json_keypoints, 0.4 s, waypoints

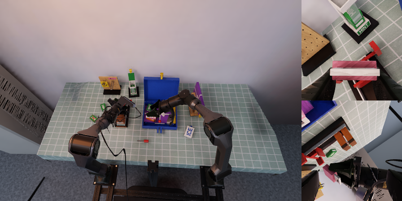R 315 48 176, -10 85 -51, -82 22 53, 78. L 398 233 123, 74 -9 -66, -46 -79 -41, 42. Camera -126 20 1053, 50 3 -86, 2 -100 -2
{"right": {"points": [326.9, -54.0, 237.6, 355.3, 37.4, 150.1, 274.9, 59.4, 202.4]}, "left": {"points": [308.7, 243.9, 202.5, 383.8, 208.8, 110.4, 412.2, 257.3, 135.7]}}

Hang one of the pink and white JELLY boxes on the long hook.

{"right": {"points": [327.2, -53.9, 237.7, 355.8, 37.5, 150.0, 274.8, 59.6, 202.6]}, "left": {"points": [359.5, 288.3, 204.9, 423.1, 262.5, 102.5, 432.4, 318.2, 110.0]}}
